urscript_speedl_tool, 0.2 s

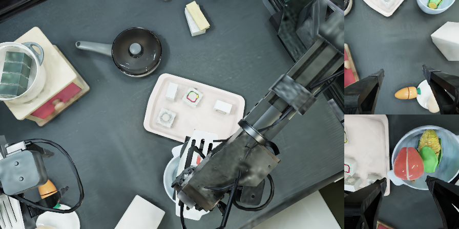R 38 625 6, 3 99 15, -23 15 -96, 59. L -207 544 -8, 49 84 22, 40 0 -91, 59. Camera 723, 0 98 17, 100 0 0

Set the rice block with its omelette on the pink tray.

speedl(in_tool([-0.074, -0.126, 0.031, 0.01, -0.01, 0.42]), a=5) # right
rq_move(0) # right
speedl(in_tool([0.000, 0.000, 0.000, 0.00, 0.00, 0.00]), a=5) # left
rq_move(0) # left
